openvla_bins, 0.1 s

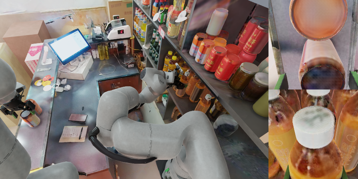R 347 -47 1020, 86 13 48, 26 70 -66, 59. L -643 151 861, 0 67 75, 97 -19 16, 87. Camera 1144, 0 -67 -74

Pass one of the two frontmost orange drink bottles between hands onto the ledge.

112 129 123 128 128 126 130 139 114 122 128 130 130 255
